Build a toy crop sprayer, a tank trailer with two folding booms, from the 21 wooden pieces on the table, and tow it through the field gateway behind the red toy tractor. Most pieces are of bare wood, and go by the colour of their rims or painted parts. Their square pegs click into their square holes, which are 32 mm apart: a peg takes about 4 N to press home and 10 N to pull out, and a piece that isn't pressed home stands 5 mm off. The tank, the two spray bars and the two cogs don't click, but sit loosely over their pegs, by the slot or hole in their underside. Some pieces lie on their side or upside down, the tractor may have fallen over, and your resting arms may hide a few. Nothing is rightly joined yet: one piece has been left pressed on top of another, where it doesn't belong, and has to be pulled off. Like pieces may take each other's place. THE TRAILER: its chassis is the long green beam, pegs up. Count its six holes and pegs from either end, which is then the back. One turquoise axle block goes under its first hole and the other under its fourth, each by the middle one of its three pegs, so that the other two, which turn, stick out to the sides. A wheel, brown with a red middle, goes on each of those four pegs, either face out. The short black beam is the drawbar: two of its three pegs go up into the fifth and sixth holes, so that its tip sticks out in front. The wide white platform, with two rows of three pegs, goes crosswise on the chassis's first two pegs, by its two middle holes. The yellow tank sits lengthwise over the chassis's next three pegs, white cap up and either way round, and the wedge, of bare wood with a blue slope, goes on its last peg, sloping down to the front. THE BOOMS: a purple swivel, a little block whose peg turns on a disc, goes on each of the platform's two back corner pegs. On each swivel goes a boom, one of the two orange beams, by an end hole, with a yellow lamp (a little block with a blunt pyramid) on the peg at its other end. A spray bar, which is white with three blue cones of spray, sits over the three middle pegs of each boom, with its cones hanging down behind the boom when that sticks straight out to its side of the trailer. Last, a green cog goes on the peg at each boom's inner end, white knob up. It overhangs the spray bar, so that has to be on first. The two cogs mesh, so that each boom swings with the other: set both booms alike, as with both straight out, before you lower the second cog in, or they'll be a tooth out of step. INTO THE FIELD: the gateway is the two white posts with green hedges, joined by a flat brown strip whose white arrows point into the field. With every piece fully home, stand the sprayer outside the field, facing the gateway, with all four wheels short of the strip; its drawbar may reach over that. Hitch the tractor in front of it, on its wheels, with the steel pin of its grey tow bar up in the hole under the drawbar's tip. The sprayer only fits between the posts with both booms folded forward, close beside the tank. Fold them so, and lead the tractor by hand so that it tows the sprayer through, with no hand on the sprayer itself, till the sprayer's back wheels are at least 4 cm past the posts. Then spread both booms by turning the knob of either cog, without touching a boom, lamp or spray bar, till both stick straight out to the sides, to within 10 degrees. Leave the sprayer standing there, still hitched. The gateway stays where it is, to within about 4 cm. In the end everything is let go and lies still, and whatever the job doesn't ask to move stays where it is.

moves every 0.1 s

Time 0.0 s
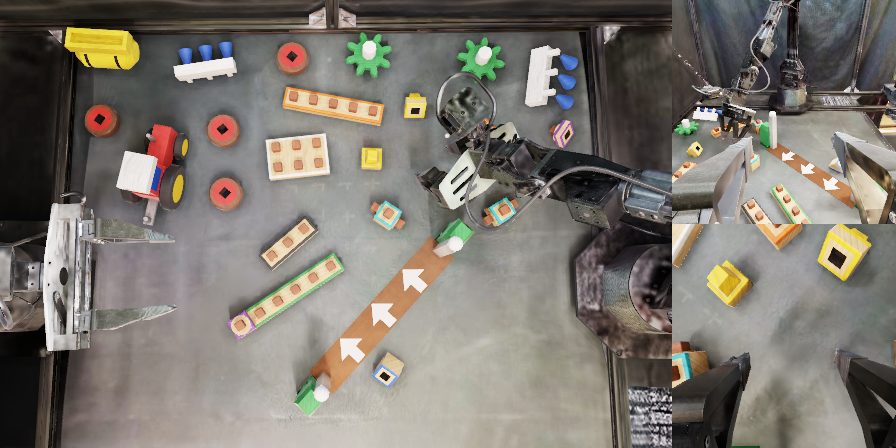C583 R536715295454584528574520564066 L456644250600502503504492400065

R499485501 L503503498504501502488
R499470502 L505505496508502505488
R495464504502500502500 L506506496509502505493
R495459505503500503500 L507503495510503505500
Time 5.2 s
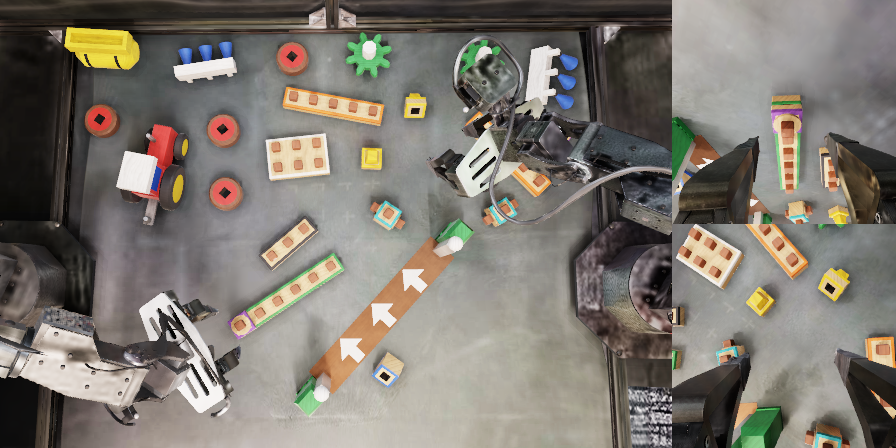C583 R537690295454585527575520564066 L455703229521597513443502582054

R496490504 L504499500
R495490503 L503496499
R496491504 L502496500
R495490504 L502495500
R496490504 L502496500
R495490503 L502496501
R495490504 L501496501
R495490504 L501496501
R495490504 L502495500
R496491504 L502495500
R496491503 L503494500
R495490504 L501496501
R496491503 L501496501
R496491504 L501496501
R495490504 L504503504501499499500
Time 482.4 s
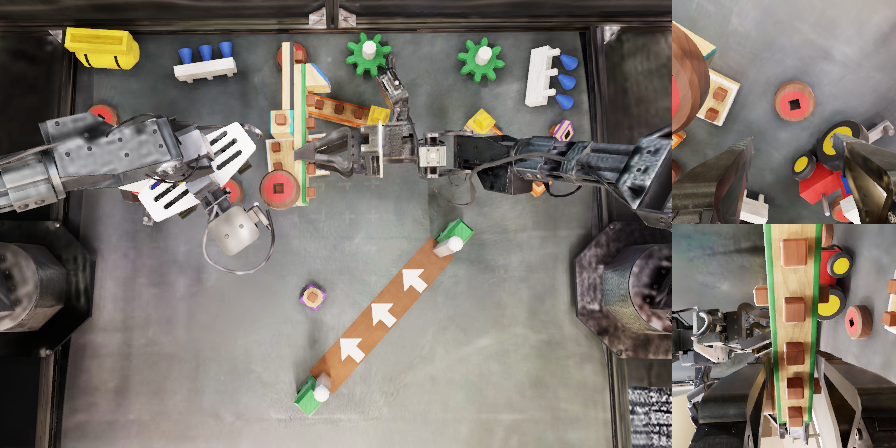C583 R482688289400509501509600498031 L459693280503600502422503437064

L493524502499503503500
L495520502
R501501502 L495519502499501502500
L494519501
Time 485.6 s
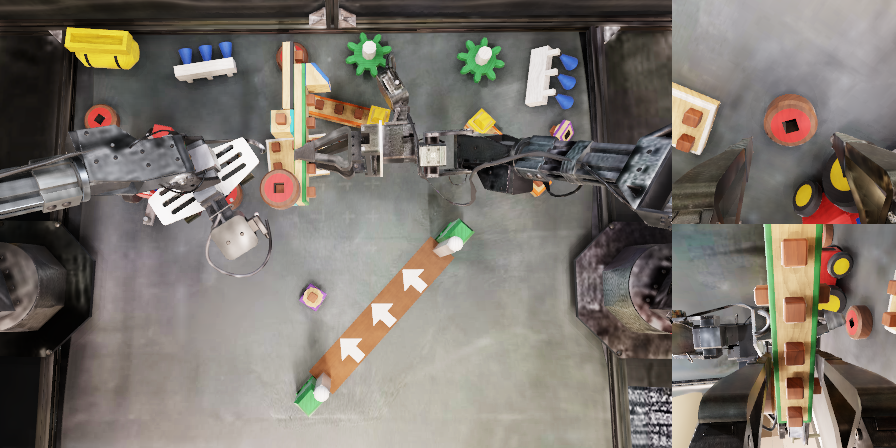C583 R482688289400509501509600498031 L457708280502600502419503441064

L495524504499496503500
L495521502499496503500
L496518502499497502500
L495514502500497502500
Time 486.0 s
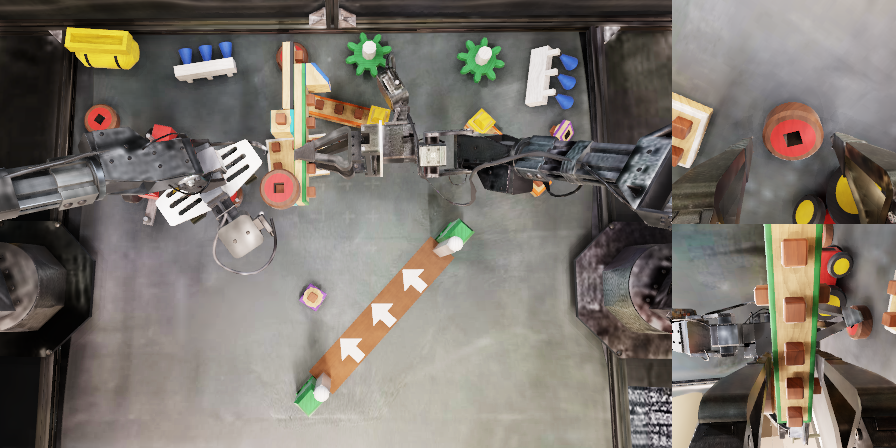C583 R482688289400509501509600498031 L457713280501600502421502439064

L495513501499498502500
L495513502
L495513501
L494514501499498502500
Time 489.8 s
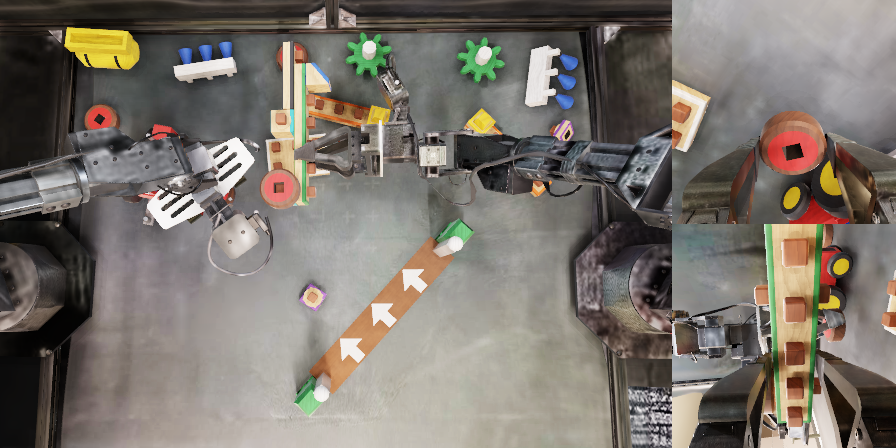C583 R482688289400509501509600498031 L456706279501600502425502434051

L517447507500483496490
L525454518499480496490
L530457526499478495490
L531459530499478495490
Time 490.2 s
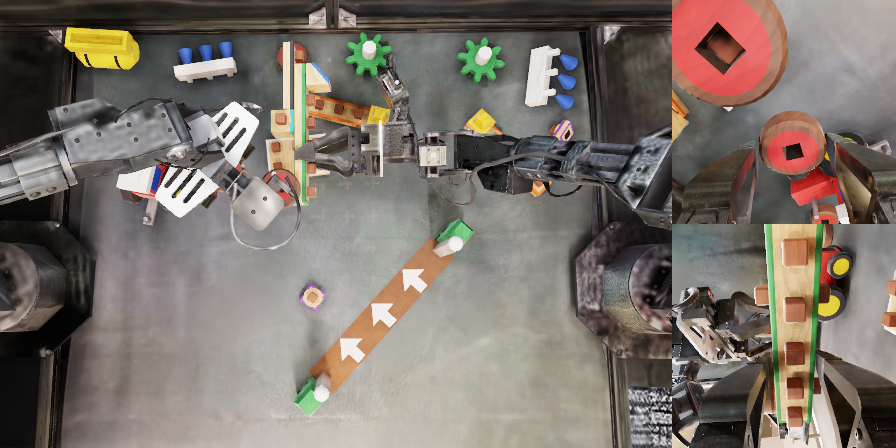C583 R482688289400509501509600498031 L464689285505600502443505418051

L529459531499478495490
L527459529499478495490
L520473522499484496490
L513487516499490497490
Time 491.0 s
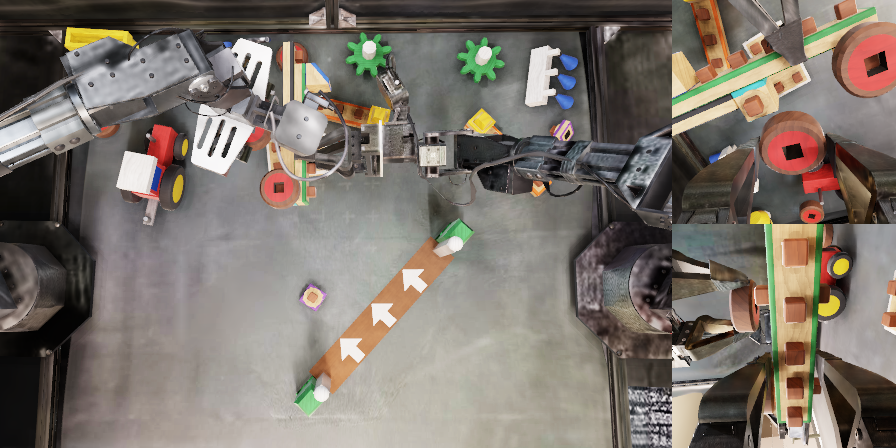C583 R482688289400509501509600498031 L474678296510600502468505405051

L503498504
L502497504
L502497504
L503497504
L503497504
L502497505
L502497504
L502497504
L503497503
L501497504
L503498504
L502497503
L508496507500497499490
L513496511500494499490
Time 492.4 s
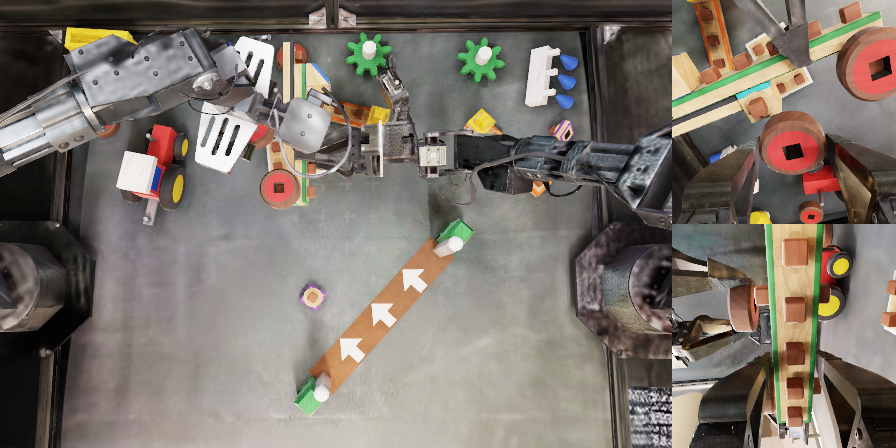C583 R482688289400509501509600498031 L475678296509600502470505405051

L514497512499493499490
L513497511500494499490
L511496510500495498490
L510496509500495498490
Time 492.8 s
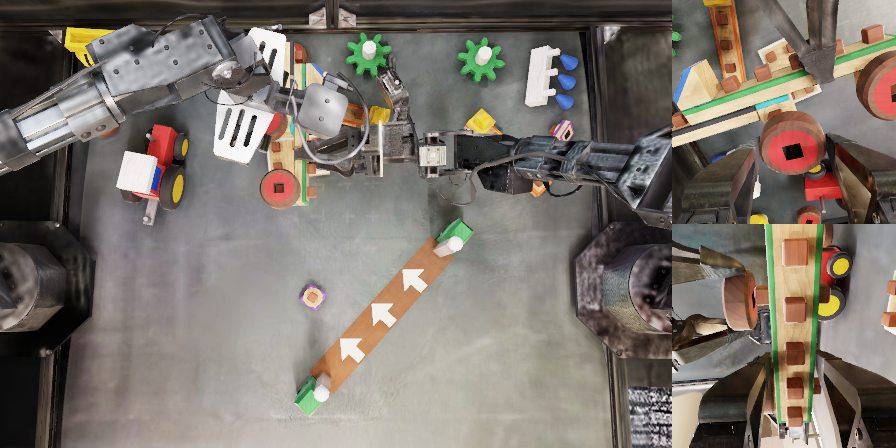C583 R482688289400509501509600498031 L480678299509600502476504403051

L507496507500496499490
L507497507500496499490
L508498507500497499490
L509499508500496499490
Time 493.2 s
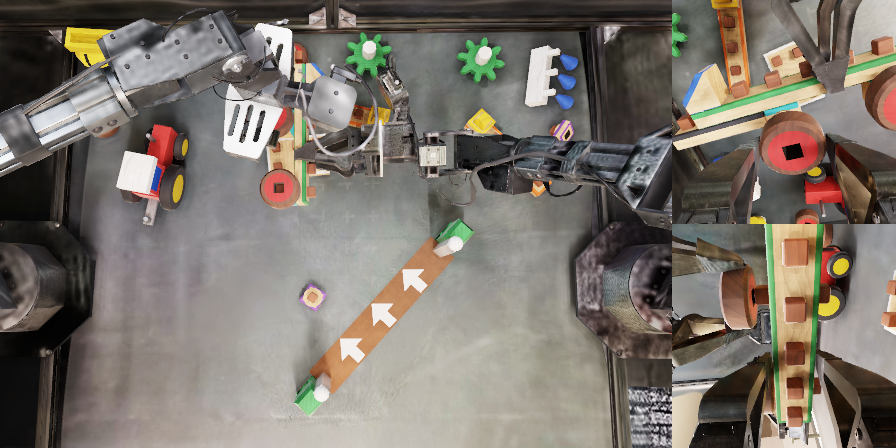C583 R482688289400509501509600498031 L481678301509600502479504402051

L507498507500496498490
L504496507500497498490
L504496504
L503497505
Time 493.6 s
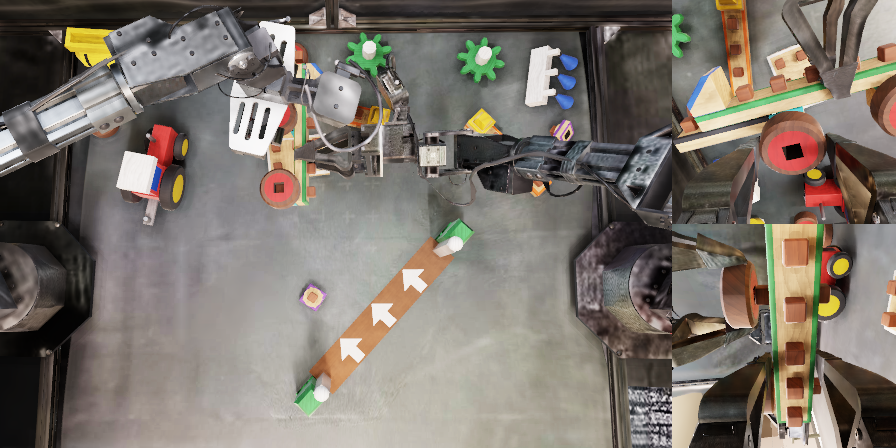C583 R482688289400509501509600498031 L482678302509600501481503402051

L502497504
L502496504
L502496504
L503496504
L502495504
L502497503
L502496504
L502496504
L503496504
L503496504
L502496504
L502497503
L502497504
L502497504
L502495504
L502496504
L502497504
L501496504
L502497504
L502496503
L502496504
L502497503
L502497504
L502497504
L502496503
L502497502
L502498503
L502497502
L502498503
L501497502
L501498502
L502498502
L501498502
L502497503
L502498502
L501499502
L502498503
L502497499501500499490
L501496497501501499490
L502498498
L501501499
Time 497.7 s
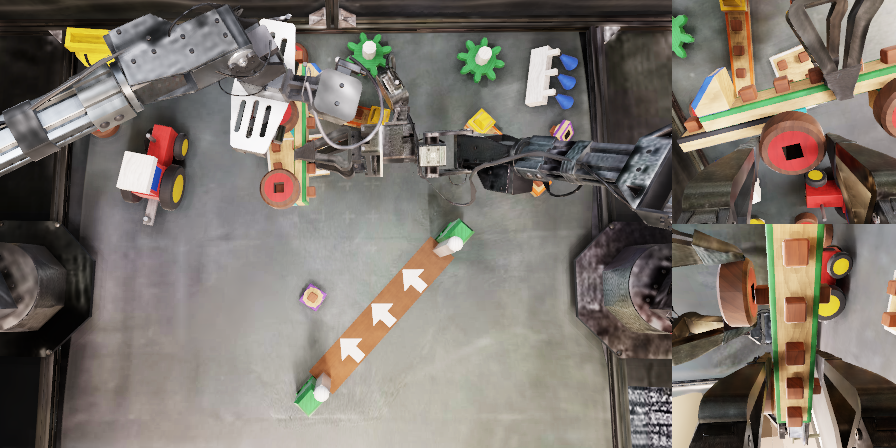C583 R482688289400509501509600498031 L483678302510599502482504402051

L501504497
L500505497
L500503498
L500502498
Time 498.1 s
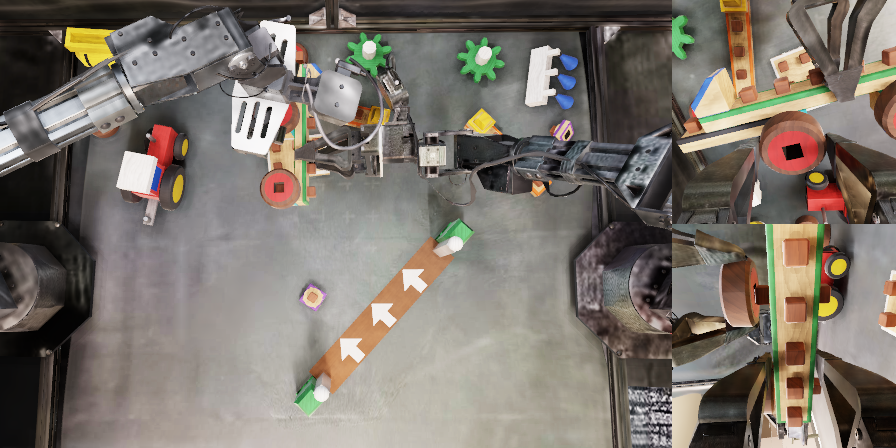C583 R482688289400510501510599498031 L483679302511599502482504402051

R500497499 L499501497
R500498499 L500501497
L500499497
R500497501 L500501497
R500498500 L500500498
R500497500 L499501498
L500501497
R500497500 L499501498
R500498499 L500500497
R500498499 L500501497
L500500498
L501495498
R500498499 L502490498500501499490
L501492499
L502492500
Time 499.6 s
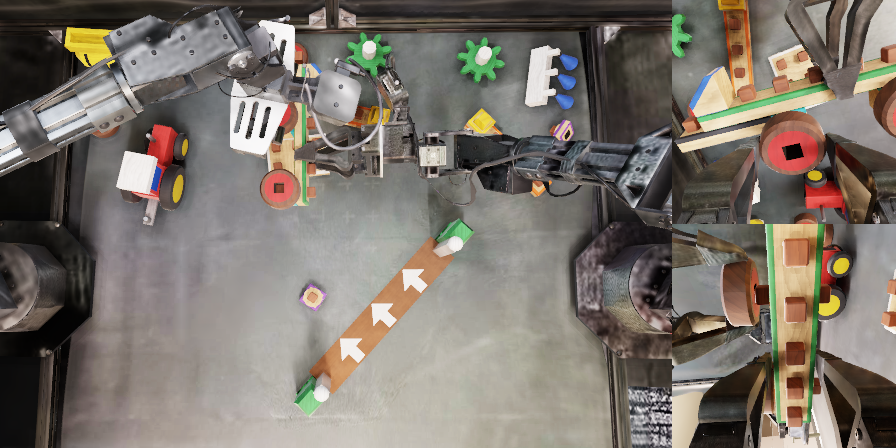C583 R482688289400509500509600498031 L483679302510600502482503402051

L500496501
L498497498500501500490
L499498499
L499499499
L500502499
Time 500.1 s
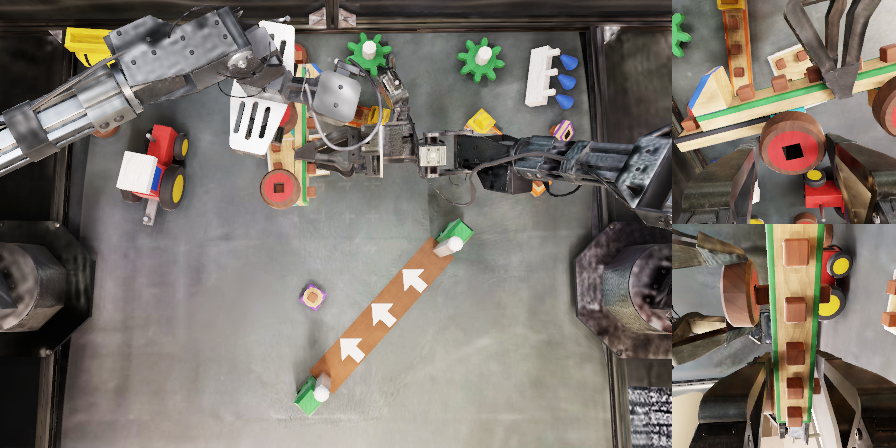C583 R482688289400509501509600498031 L482679302510600501482503402051

L500504499
L500504499
L500503499
R500498498 L499503499
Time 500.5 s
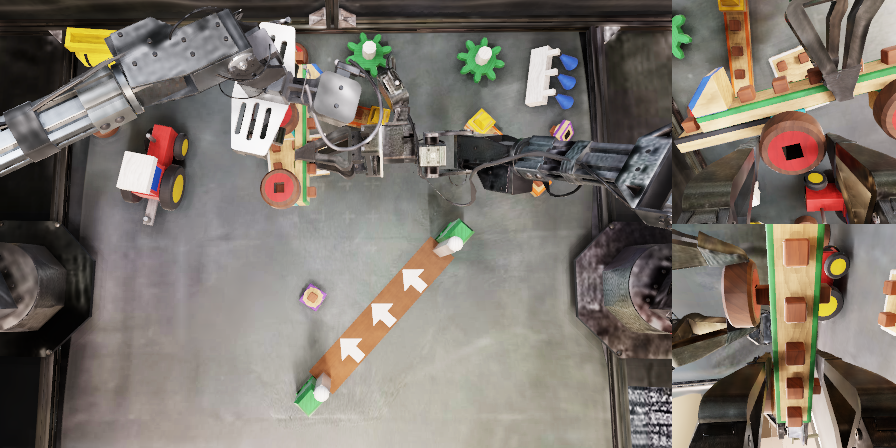C583 R483688289401510501510599498031 L483680302510599502482504402051

R499498500 L498503499
R500498500 L499501498
R500498501 L498502499
L499501499
R499496500
R499497500
L498501500
R500498501 L498501499
R500498499 L498501498
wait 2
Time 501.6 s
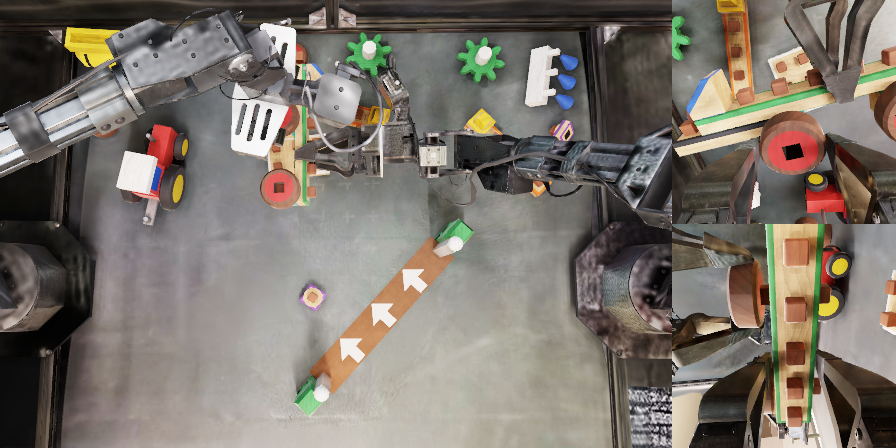C583 R482688289400510501510600498031 L483680302510599502481504402051

hold
L498501499
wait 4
L500500500499500500490
L500502501
R499495501500500501490 L500505499499500501490
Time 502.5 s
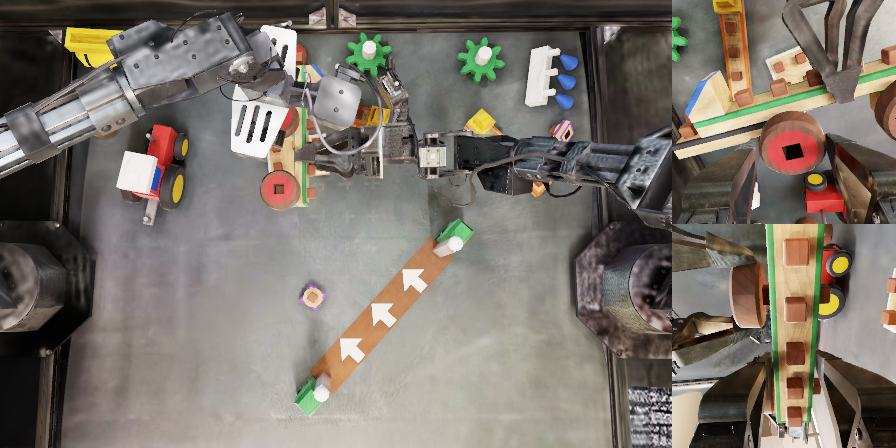C583 R482688288400510500510600498031 L483680301510599501480503402051

R499491502501501503490 L500509498
R498487502502501504490 L499513497498499502490
R496481503503500506490 L499516496497500503490
R496483503503500505490 L500514496498500503490
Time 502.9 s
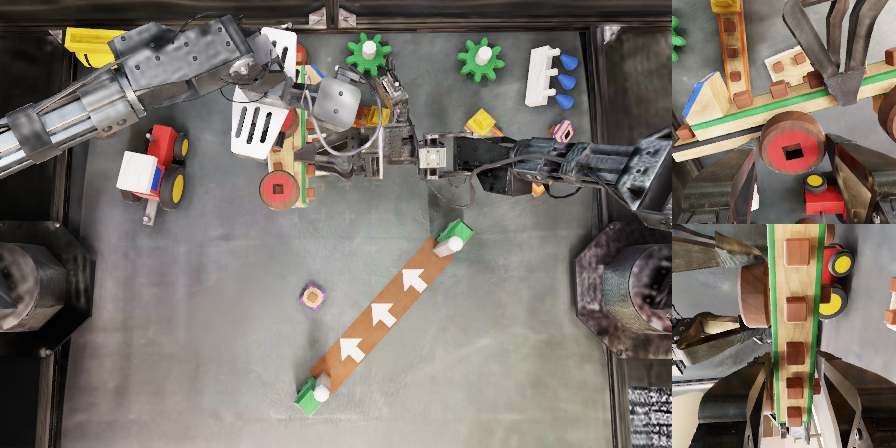C583 R482688288400509501509600498031 L483681301510599501480503402051

R497483503503500505490 L499513496498500503490
R497484503502500505490 L500512497498500502490
R497485503502500505490 L499512498498500502490
R497484503503500505490 L499512498498500503490
R498488503502500504490 L499509499498499502490
R499491502501500502490 L500506500
R499494503 L501504501499499501490
R500497503501500501490 L500503502500499501490
R500499502501500500490 L500501504
R500501501500500499490 L501498503501500500490
R501503503 L502497503
R501501503 L501499504
R500500502 L501499504
R500500502 L501498504
R501501503 L500499504
R500501503 L501499503
R500501503 L502498504
R501501503 L501499504
R501501503 L501499504
R501501503 L501499504
R500501503 L501499504
R500501503 L501499504
R501502504 L501499503
R500501502 L501499503
R501501503 L501498504
R501502503 L500499504
R501502503 L501498504
R500501502 L501497504
R500501503 L500499504
R500500503 L501499504
R501501503 L500499503
R500500503 L500498505
R500501502 L501498504
R501502504 L502498503
R500502502 L500499503
R500500503 L501498504
R500501502 L501499503
R500501503 L501499504
R501502502 L500499503
R500501502 L501499503
R500501502 L501498504
R500501502 L501499503
R501502503 L500499505
R500500503 L501499503
R500501502 L501499504
R500500503 L500498504
R500501502 L500498503
R500502501 L501499504
R501502503 L501499503
R501501503 L500499505
R500500503 L501499503
R500502502 L500498502
R500502501 L499499499499500500490
R501497501506500500490 L499499500500500500515
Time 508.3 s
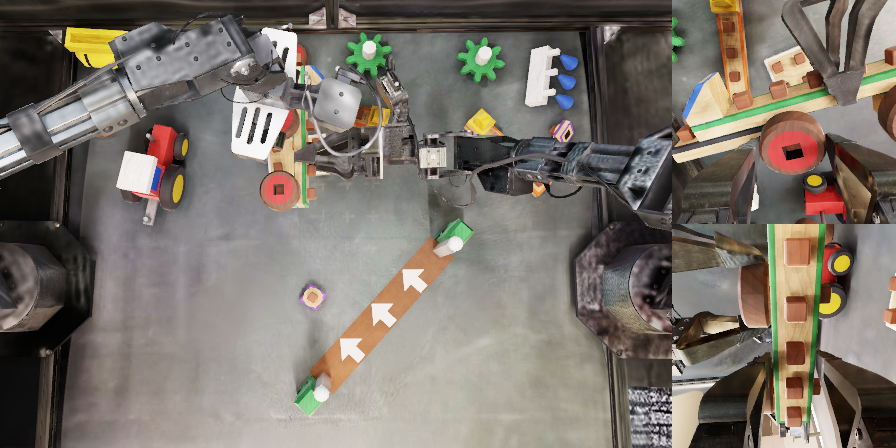C583 R482688288400509500509600499031 L483681301510599501480503402051

R501492501513499501490 L499499499499500500515
R501489500519499502490 L496484504501500499513
R500490498521498501490 L491472507
R499489496516498501490 L492472509
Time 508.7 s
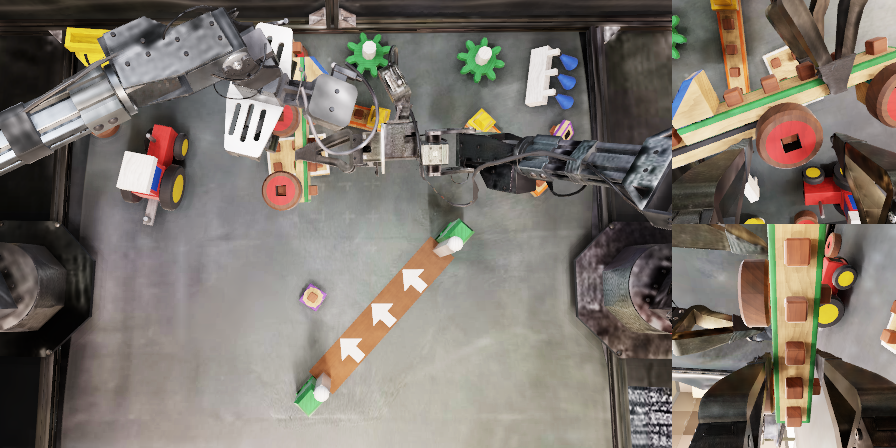C583 R483687290400509501509598516031 L482678300510600501479503402064

R499492496513498501490 L483485515501499500500
R499496496513498500490 L475498519
R499498496514498500490 L467503521501500500500
R499498496510499500490 L476503516
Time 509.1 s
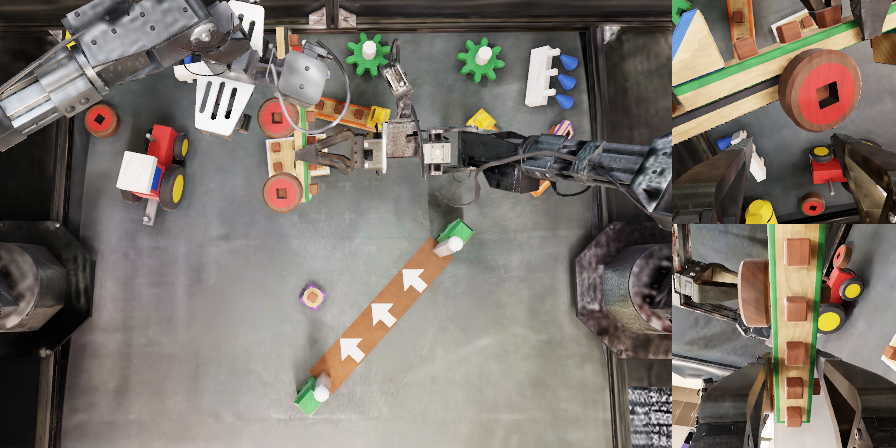C583 R483684290400507501507594533031 L472677307508600501479503402064

R499498497510499500490 L475505513501501501500
R499499496513499500490 L472506514
R499499496514499499490 L466507516501501500500
R499498496515499499490 L462508518501500500500
